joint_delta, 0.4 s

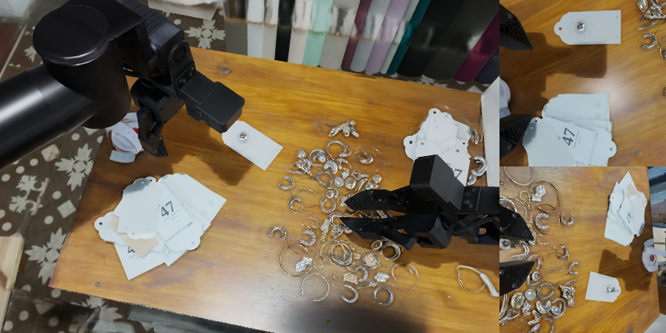R joints -35 -57 54 -114 -33 33 35, 410 -75 57, 17 70 -70, 97 -24 0, 25. L joints -75 48 -81 -93 -12 14 -85, 499 229 102, 0 0 -100, -87 50 0, 78. Camera 150 65 786, 41 5 -91, 12 -99 0

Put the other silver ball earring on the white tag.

R527465495489494470492501 L500500500500500500500501
